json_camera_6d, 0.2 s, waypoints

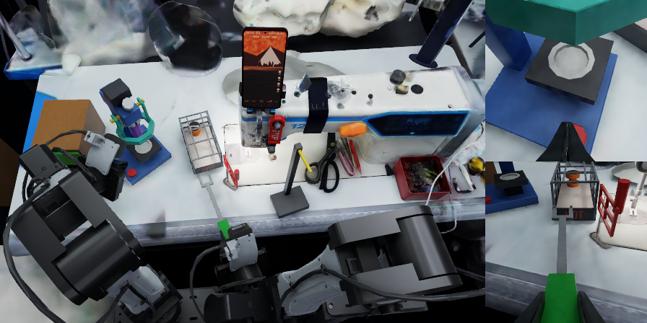R -30 153 782, -36 -64 68, 93 -31 20, 21. L -273 10 854, 33 -31 89, 89 41 -19, 0. Camera 826, 0 -47 -88
{"right": {"position": [-0.030, 0.153, 0.782], "rotation": [-0.081, -0.707, -0.703, 0.929, -0.308, 0.203], "gripper": 0.021}, "left": {"position": [-0.273, 0.010, 0.854], "rotation": [0.310, -0.857, -0.412, 0.891, 0.413, -0.189], "gripper": 0.000}}

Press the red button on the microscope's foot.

{"right": {"position": [-0.021, 0.147, 0.784], "rotation": [-0.091, -0.684, -0.724, 0.942, -0.294, 0.160], "gripper": 0.000}, "left": {"position": [-0.268, 0.017, 0.863], "rotation": [0.285, -0.870, -0.403, 0.895, 0.392, -0.213], "gripper": 0.000}}
